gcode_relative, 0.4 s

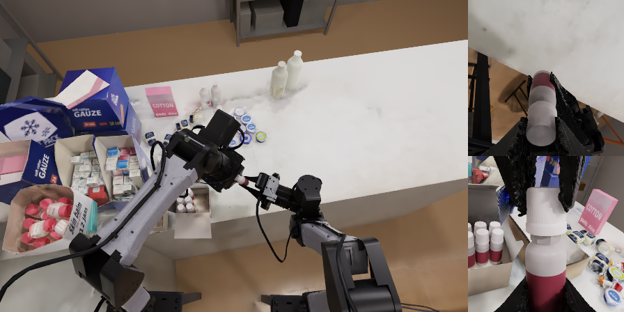R 328 -43 150, 39 91 -12, 90 -35 26, 21. L 320 -19 210, 12 -38 -92, 75 -57 33, 21. Camera 52 -23 878, 44 1 -90, 3 -100 0

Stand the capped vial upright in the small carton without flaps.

T1 G91 G1 X0.6 Y-0.3 Z-0.4 A-0.1 B0.1 C-0.1 S10.6
T2 G91 G1 X1.0 Y-1.5 Z-4.1 A7.4 B-10.9 C-32.2 S10.7
